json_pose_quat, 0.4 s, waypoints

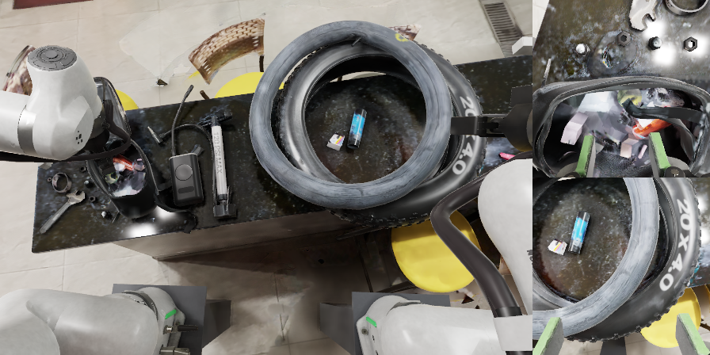R 350 -353 396, 46 -1 -89, 3 -100 2, 91. L 356 417 151, -15 19 -97, 82 58 -1, 49. Camera 65 -4 923, 32 3 -95, 3 -100 -2
{"right": {"position": [0.350, -0.353, 0.396], "rotation": [0.007, 0.971, 0.016, 0.238], "gripper": 0.091}, "left": {"position": [0.356, 0.417, 0.151], "rotation": [0.111, -0.456, -0.881, -0.050], "gripper": 0.049}}

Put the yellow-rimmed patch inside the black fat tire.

{"left": {"position": [0.350, 0.444, 0.051], "rotation": [0.102, -0.460, -0.880, -0.057]}}
